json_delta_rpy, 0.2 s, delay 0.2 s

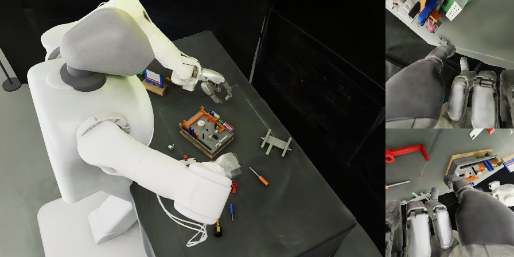R 375 -210 92, 22 43 -87, -93 36 -5, 23, tips -48 -80 197, -44 -109 196, -27 -77 97, -8 -79 92, 11 -86 81. L 535 60 87, 14 -60 -79, 97 23 -1, 20, tips -46 78 194, -46 107 193, -27 78 98, -5 79 94, 13 85 84. Camera -59 -776 1223, 29 53 -80, 89 -46 1

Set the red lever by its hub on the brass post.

{"right": {"position": {"x": -1.0, "y": -0.4, "z": -0.6}, "grip": 0.27}, "left": {"grip": 0.23}}
